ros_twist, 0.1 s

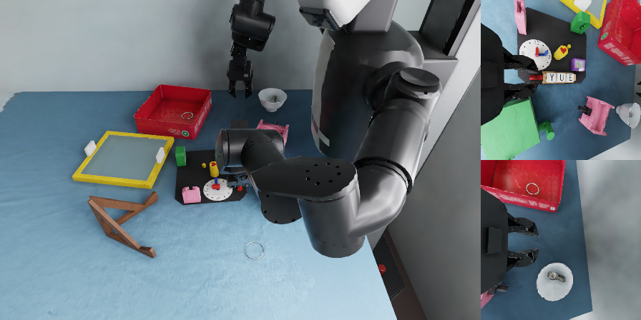R 301 -344 94, -3 -31 -95, -100 9 0, 33. L 311 71 26, 4 -49 -87, -100 -8 0, 21. Camera 315 703 724, -1 -73 -68, -100 1 0

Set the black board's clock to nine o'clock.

right_twist: {linear: {x: 0.000, y: 0.000, z: 0.000}, angular: {x: 0.00, y: 0.00, z: 0.00}}
right_gripper: {position: 0.032}
left_twist: {linear: {x: -0.008, y: 0.027, z: 0.047}, angular: {x: -0.01, y: 0.07, z: -0.08}}
left_gripper: {position: 0.043}
